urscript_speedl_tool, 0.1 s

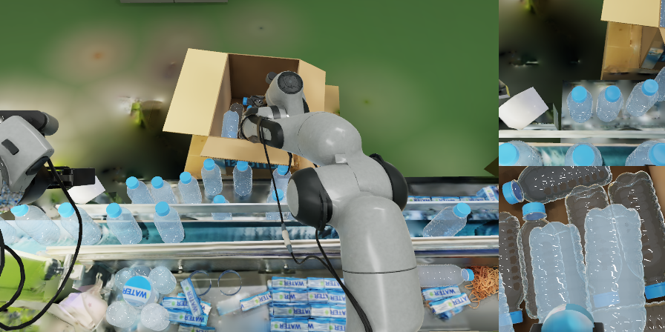R 64 1030 782, -12 92 38, 91 25 -32, 33. L -329 562 296, 0 87 50, 100 0 0, 89. Camera 1068, 0 87 49, 100 0 0

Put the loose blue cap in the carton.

speedl(in_tool([-0.007, 0.019, 0.062, -0.02, -0.02, 0.06]), a=5) # right
rq_move(255) # right
speedl(in_tool([0.000, 0.000, 0.000, 0.00, 0.00, 0.00]), a=5) # left
rq_move(2) # left
